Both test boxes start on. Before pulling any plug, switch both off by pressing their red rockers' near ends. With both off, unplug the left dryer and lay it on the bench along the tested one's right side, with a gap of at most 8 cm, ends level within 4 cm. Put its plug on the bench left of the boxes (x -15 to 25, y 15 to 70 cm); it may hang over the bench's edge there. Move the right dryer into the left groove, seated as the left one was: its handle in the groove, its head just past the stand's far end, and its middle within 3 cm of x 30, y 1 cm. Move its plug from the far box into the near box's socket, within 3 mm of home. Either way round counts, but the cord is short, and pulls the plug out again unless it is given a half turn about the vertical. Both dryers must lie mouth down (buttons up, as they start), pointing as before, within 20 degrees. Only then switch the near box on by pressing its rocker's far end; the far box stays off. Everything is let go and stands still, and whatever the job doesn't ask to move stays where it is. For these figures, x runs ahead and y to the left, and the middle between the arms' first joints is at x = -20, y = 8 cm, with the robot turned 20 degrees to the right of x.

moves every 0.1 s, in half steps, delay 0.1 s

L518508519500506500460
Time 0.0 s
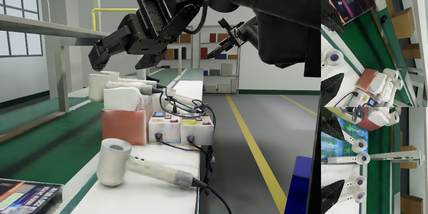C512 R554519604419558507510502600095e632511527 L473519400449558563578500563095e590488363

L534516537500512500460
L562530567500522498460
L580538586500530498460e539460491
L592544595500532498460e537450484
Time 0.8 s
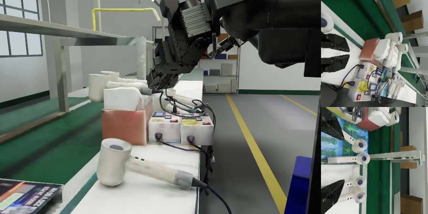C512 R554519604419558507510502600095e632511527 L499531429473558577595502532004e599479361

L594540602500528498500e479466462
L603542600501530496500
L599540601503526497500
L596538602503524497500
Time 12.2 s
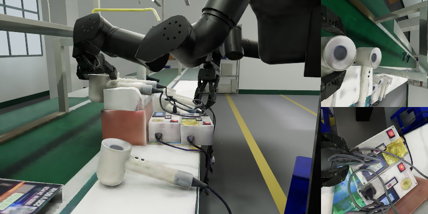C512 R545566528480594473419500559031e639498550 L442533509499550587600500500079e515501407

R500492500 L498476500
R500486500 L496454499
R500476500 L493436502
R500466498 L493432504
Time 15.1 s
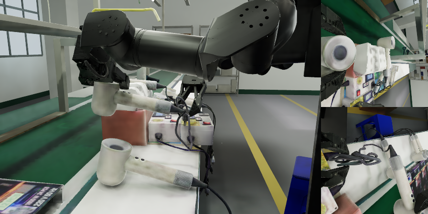C512 R518561468469570436410500544031e621513526 L461535456499547588599512495079e544502372

R445530408484494508490 L593582418501502504490
R457548432490496506490e449502491 L571584437500500502490
R471562450493498502490e451498504 L547584458
R483570477 L528572480
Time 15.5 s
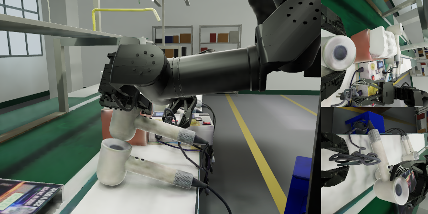C512 R508569452467562428409500541031e611514520 L477550442499546589598517493079e559501368

R491570485 L519566490
R495560486 L511554497
R495552486e468496511 L509546498
R496528491e476496515 L506526501
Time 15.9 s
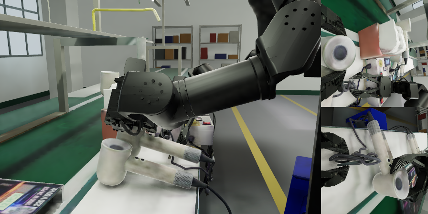C512 R506582448467561428409500541031e606514519 L480562439499547588598517493079e559503370

R500510502 L503512503
L501504502
L503504503
L503504503
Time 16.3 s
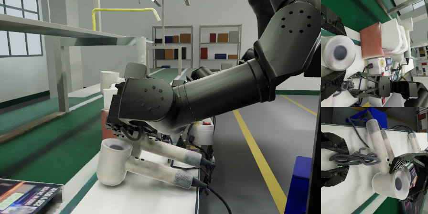C512 R506585448468561428409500541031e603513521 L480564439499547588598516493079e558503370

L503504503
L504504501
hold
R500502500500500500518
R500500500500500500518
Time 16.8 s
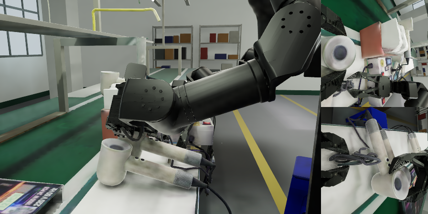C512 R506585448468562428409500541031e603513521 L480564440499547588598516493079e558503371

R500500500500500500515
R500498500500500500506e488496522
R504478507e497494536
R507460522
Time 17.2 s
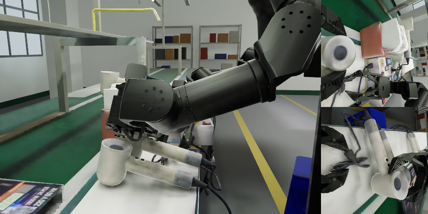C512 R506584448468561428409500541047e603513523 L480564440499547588598516493079e558503371

R510432525 L491514502
R515416531 L483526502
R512428526 L481526503
R510450519 L483518504
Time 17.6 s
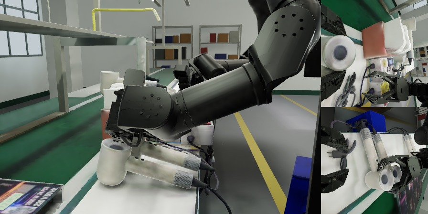C512 R508571454468562429409499541047e607512530 L479568440499547588599515493079e556504372

R507478506e501494523 L489508501
R504492499e496496516 L492502500
L494502499
L496500499
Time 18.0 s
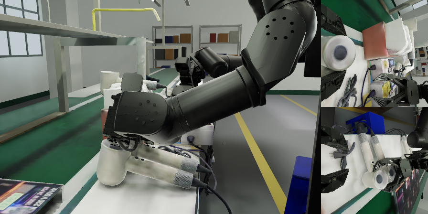C512 R509566455468562428409499541047e608511533 L478569441499546589598516493079e554505374

L497500497
L497502497
hold
hold
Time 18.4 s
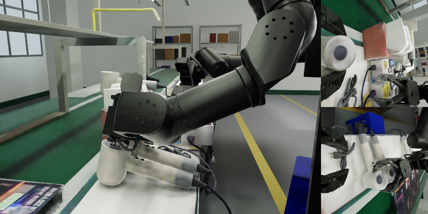C512 R509566455468562428409500541047e608511533 L478569441499546589598516493079e553505374

hold
hold
R498524501504494499460
R493546502509490496460
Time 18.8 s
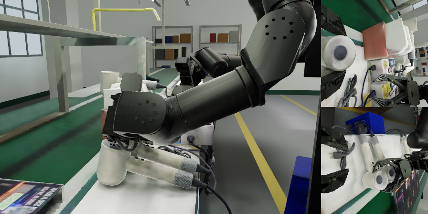C512 R509567455468562428408500540043e607511533 L477569441499546589598516493079e553505374

R488572505514486493463
R485584502516482494482
R487572495511488497500
R486548482506494500500
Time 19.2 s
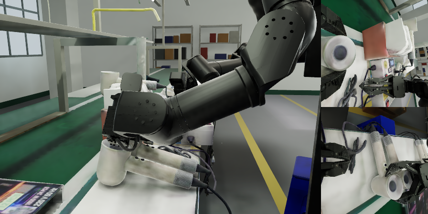C512 R508582456478569432405500531000e598510532 L477569441499546589598516493079e553505374

R492526475e470496488
R494508474e477494494
R496502476
R494500474
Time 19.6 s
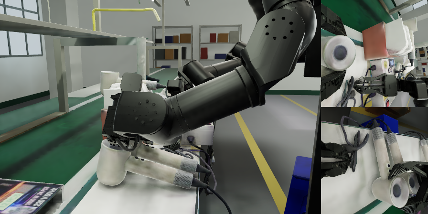C512 R506587452479571433404499529000e593509529 L477569441499546589598516493079e553505374

R496500474
R496500476
R502484499e494494517
R509468521e504492540
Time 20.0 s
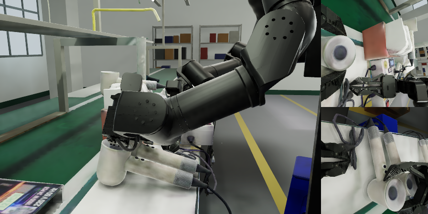C512 R506586448479571432404500529000e591509528 L477569441499546589598516493079e553505374

R517446541504492499500
R524430543509486498500
R515436531508488502500
R511454523506490501500
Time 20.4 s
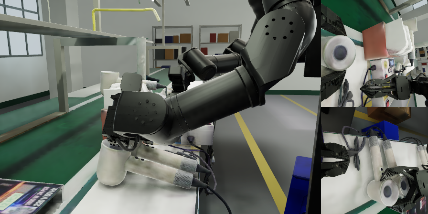C512 R509575454484573434403500524000e592507537 L477569441499546589598516493079e553505374

R509480513502494499500
R499494506
hold
hold
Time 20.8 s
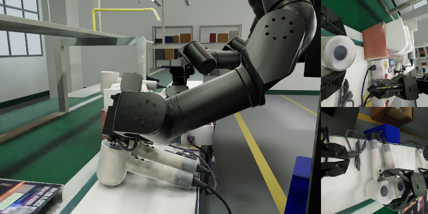C512 R510571456486574434402500521000e591505541 L477569441499546589598516493079e553505374

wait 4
R510486519507486504540 L499500498500502500516
R519474540515470506540 L499500498500502500516
R527456575526450511540 L498500500500500500514
R536444597534436513521 L501498502500500500508
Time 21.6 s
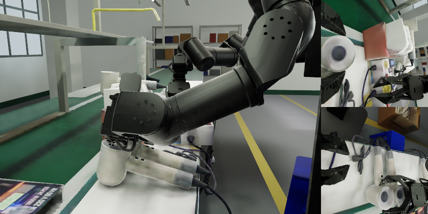C512 R515567461496578438400498504032e589501546 L477569440499547588598516493090e553505373

R534438612537430515509 L502478492
R533438615539426516500 L502458482
R527444614535424517500 L490424481
R518450610529424517500e482434547 L481402485499498498500
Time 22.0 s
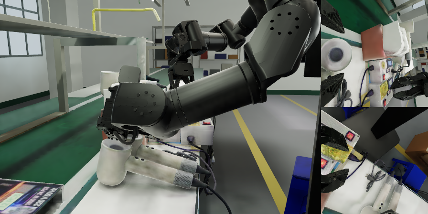C512 R525555482515592463413494451047e581486560 L476563439499546589599515493095e554503371

R508462609522424518500e486438540 L456400518497496495500
R501470605518422519500 L439412547496496491500
R492476605514422518500 L426410566500496492500
R485482601510422517500 L425410570500496494500
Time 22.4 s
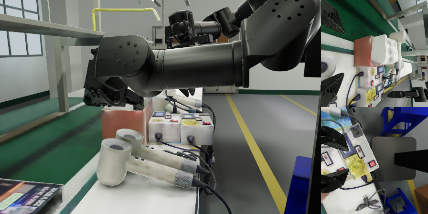C512 R528548503518598486458495409047e577474568 L467545443498548588600508497095e550500367

R482486598507422514500 L429416577498496493500
R479488594505422514500 L431418586500498494500
R475490584503422513500 L443432603501498496500
R475492576503420511500 L451444614501498496500
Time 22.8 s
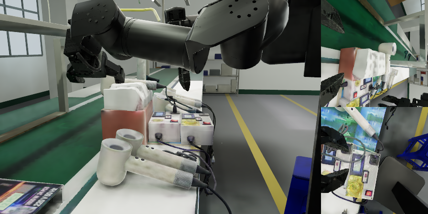C512 R526545523511599499518497402047e572465569 L452530459498550587600502501095e534499373

R466496553507420506500 L471462625
R460502529510420500500 L480474631
R446498528518404500500e430366474 L493488634
R432496533526388496500e422350456 L498494633
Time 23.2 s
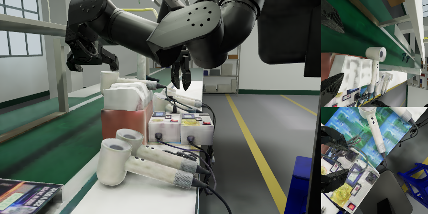C512 R522547530506600505556500417047e565458566 L446524483498550587600500503095e521500386

R433492529526394494500e427354447 L500496634
R440486526527400492500e432362442 L500496634
R459480525523422491500e450388453 L500494626
R482480524516450492500e471422466 L499496619
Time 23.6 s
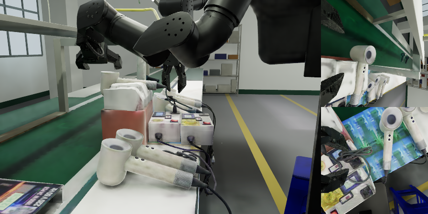C512 R513549531502599514584506446047e557443561 L445525509498550587600500502095e515501403

R496486517509482498500 L499496588
R499496506 L501496562
L499496531
L501496513
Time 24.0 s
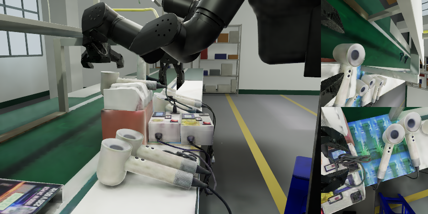C512 R512546534502598520591507459047e554435558 L445524525498549587600500502095e511499415

L500498502
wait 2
R499524504 L505512522
R498548510 L508524543
R503560511 L510532558
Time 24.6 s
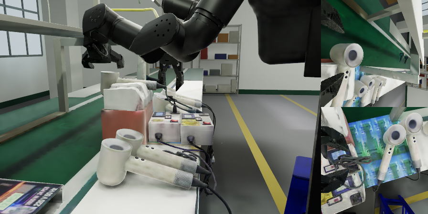C512 R511549534501598520591507460047e554436558 L445526528498549587600501502095e511499418

R505560512 L504534565
R504552509 L502530556e485480533
R506544508 L503524544e482480522
R503526503 L500514518
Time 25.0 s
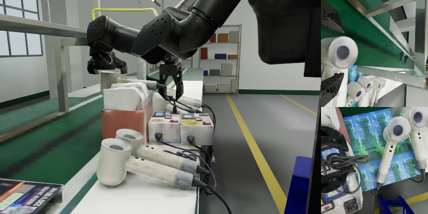C512 R511560536501598520591507460047e553442557 L446532540498549587600500502095e510497426

R503510503 L500504506
L501498504
hold
hold
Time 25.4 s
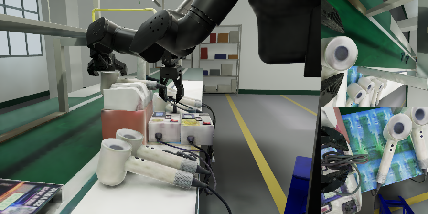C512 R512562537502598520591507460047e553444557 L446533542498549587600500502095e509495427

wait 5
R500500500502500500460 L500498500498500500460
R500500500502500500460 L500498500498500500460
R501500496500500500463 L500498500500500500460
R501500496498500500470 L500500498500500500460
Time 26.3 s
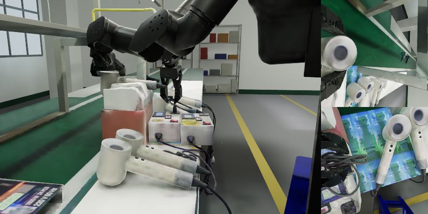C512 R512562537501598521591507460032e553444557 L446533542499550587600500502079e509495427

R501500496498500500469 L500500498500500500460e487492484
R499498498500500500469 L500500500500500500460e485490484
R500492498 L500482500
R500484498 L498466500
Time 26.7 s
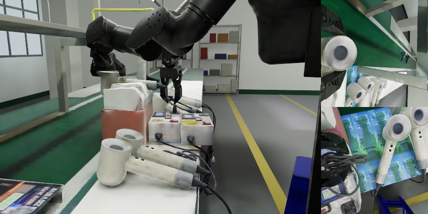C512 R512562537501598521591507460032e553444557 L446533542499550586600500501079e507494426

R500472498 L496448501
R498462500 L491438502
R498458501 L493442502
R499456504 L494448500e477478484
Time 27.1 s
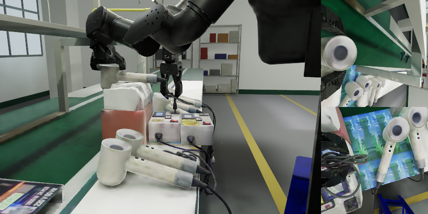C512 R512557536502598520591507460032e554441558 L446526542499551586600500501079e506493425

R499472506 L496468501e481482485
R497488505 L494486499
R500496506 L500496500
R500498506 L500496500
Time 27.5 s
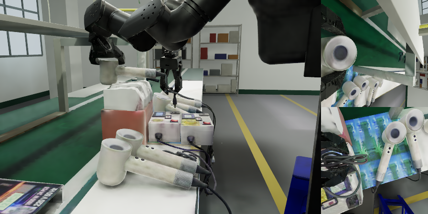C512 R512552536501598520591507460032e554438558 L445521542499550586600500502079e504491424

R501498504 L500496500
R501498504 L500494500
R501498504 L500494502
L500496502
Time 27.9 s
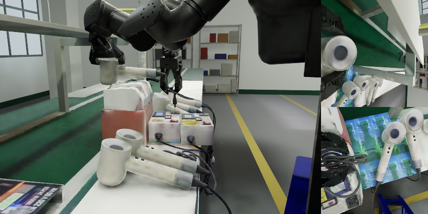C512 R512552536501598520591507460032e554438558 L445520542499550587600500502079e503491424

hold
hold
hold
R513500497500516500490
R524500496500534500490
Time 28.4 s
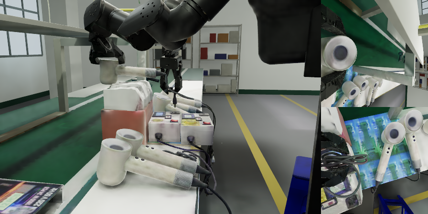C512 R512552537502598521590507458032e555439559 L445520542499550587600500502079e503490424

R541504485500556502490
R556506481500574502490e514552510
R570508474496588499490e516504518 L497500479
R571500487502604500490 L494500457
